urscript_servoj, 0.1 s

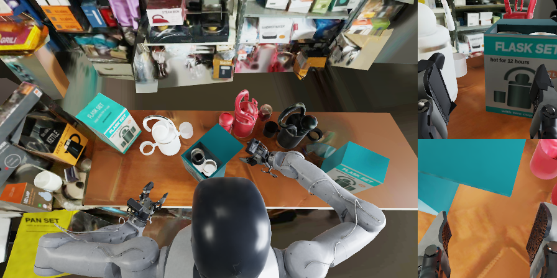R joints -6 -25 -7 -102 -18 -20 11, 473 -129 190, 42 76 -49, 88 -48 0, 78. L joints 37 -6 30 -115 31 18 80, 281 263 230, 81 -53 26, -55 -84 0, 75. Camera 54 25 1272, 41 2 -91, 1 -100 -1
servoj([-0.1054, -0.4437, -0.1228, -1.7792, -0.3215, -0.3531, 0.1955]) # right
rq_move(90) # right
servoj([0.6425, -0.1132, 0.5250, -2.0004, 0.5330, 0.3143, 1.3912]) # left
rq_move(96) # left

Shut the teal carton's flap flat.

servoj([-0.0963, -0.5555, -0.1117, -1.7161, -0.2961, -0.3294, 0.2262]) # right
rq_move(92) # right
